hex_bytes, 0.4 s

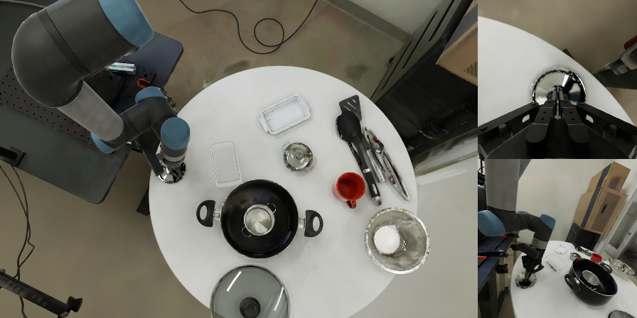R -232 1145 241, -23 97 -12, -50 -1 87, 3. Camera 1179, 0 97 23, 100 0 0

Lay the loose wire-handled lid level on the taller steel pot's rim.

8637F5687800800800FFF
